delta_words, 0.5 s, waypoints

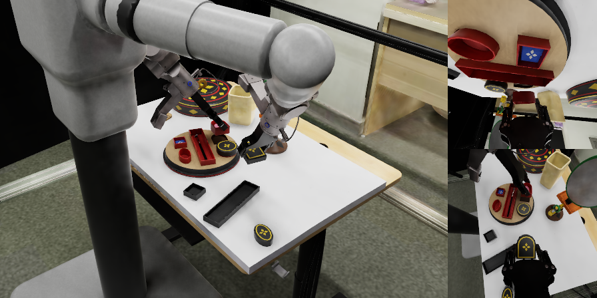R 75 662 996, -23 85 48, 91 0 42, 52. L -13 707 1214, 57 81 14, -38 11 92, 57. Camera 783, 0 55 83, 100 0 0

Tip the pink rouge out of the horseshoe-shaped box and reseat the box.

R right 0 tipnear 1 close 41 L left 5 up 14 away 24 tipnear 14 ccw 17 close 41
